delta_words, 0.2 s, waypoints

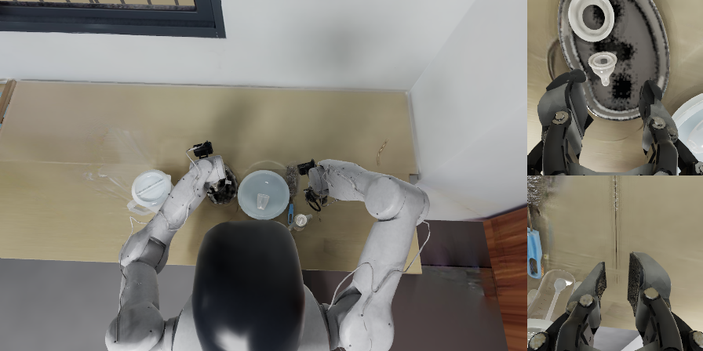R 200 1216 349, 0 100 0, 96 0 28, 20. L -193 1186 429, -6 96 26, 97 0 24, 48. Camera 1273, 0 94 34, 100 0 0

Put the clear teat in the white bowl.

R close 2 L left 14 down 13 away 6 tipnear 1 ccw 5 close 1
